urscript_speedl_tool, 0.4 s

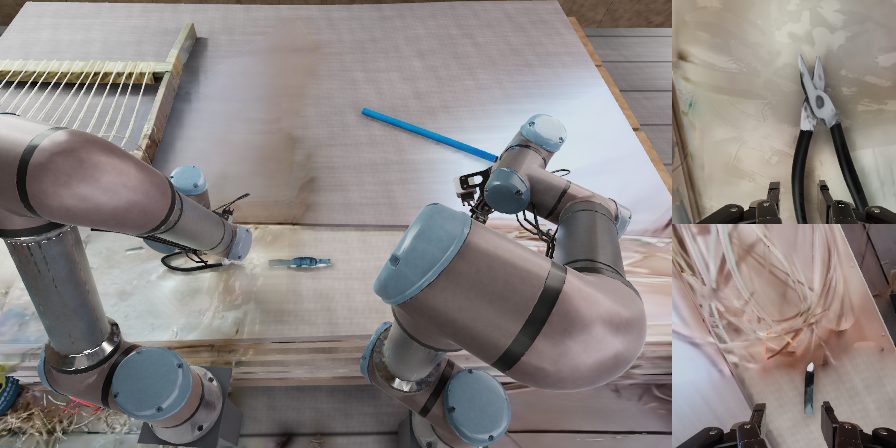R 351 821 559, -12 99 6, -46 0 -89, 47. L -352 1023 588, -13 99 2, -16 0 -99, 33. Camera 1063, 2 84 55, 100 -2 0

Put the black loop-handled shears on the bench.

speedl(in_tool([0.000, 0.000, 0.000, 0.00, 0.00, 0.00]), a=5) # right
rq_move(117) # right
speedl(in_tool([-0.030, 0.001, -0.215, 0.00, 0.00, 0.00]), a=5) # left
rq_move(162) # left
